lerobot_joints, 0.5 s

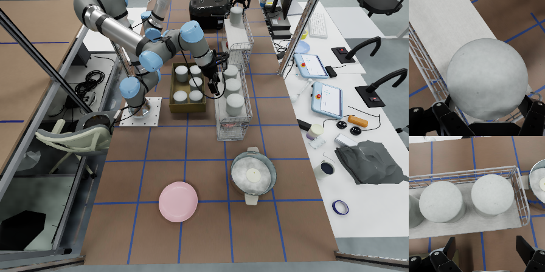R joints 56 -104 112 -118 -78 -27, 498 -484 337, 37 -3 -93, -8 -100 0, 87. L joints -74 -122 -58 -105 74 137, 682 349 269, -19 -33 -92, -87 49 0, 84. Camera 427 -1134 1008, 0 49 -87, 100 -1 -1
{"right_j1.pos": 56.1, "right_j2.pos": -103.7, "right_j3.pos": 111.5, "right_j4.pos": -118.0, "right_j5.pos": -78.2, "right_j6.pos": -27.4, "right_grip.pos": 99, "left_j1.pos": -74.3, "left_j2.pos": -122.3, "left_j3.pos": -57.8, "left_j4.pos": -105.2, "left_j5.pos": 74.0, "left_j6.pos": 136.9, "left_grip.pos": 96}

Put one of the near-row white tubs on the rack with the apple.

{"right_j1.pos": 56.1, "right_j2.pos": -103.7, "right_j3.pos": 111.5, "right_j4.pos": -118.0, "right_j5.pos": -78.2, "right_j6.pos": -27.4, "right_grip.pos": 100, "left_j1.pos": -74.3, "left_j2.pos": -122.2, "left_j3.pos": -59.2, "left_j4.pos": -103.8, "left_j5.pos": 74.1, "left_j6.pos": 137.0, "left_grip.pos": 50}
